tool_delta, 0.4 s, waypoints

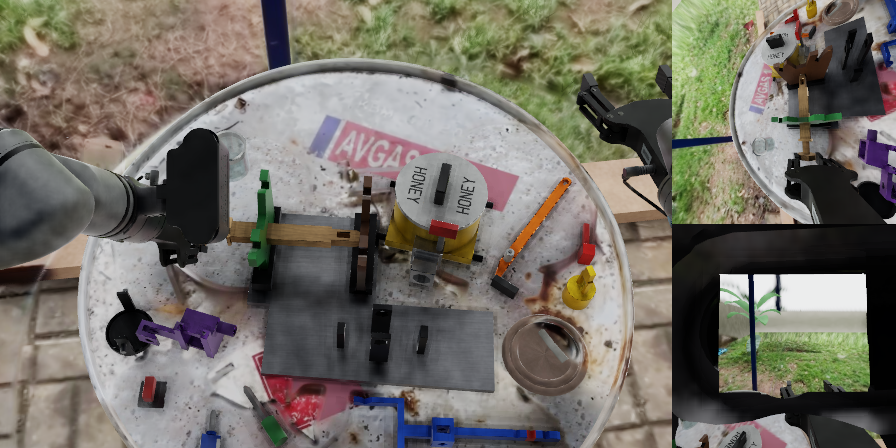R 273 592 501, -12 25 96, 99 -2 13, 66. L -154 785 459, 21 89 41, -6 43 -90, 36. Camera 846, 0 86 51, 100 0 0

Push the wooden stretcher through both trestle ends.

L501500500500499500464
